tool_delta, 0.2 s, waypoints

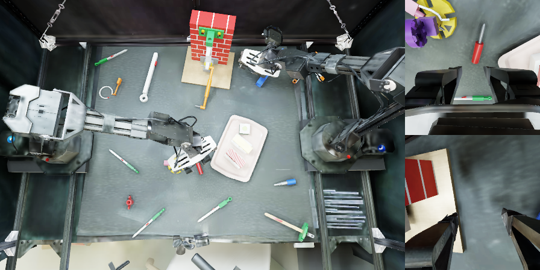R 177 828 457, -27 89 38, 90 37 -22, 45. L -9 813 84, 11 97 -22, 86 2 51, 29. Camera 877, 1 97 23, 100 -1 0

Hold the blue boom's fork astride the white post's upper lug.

R530522484482501509501 L498503495498499500501
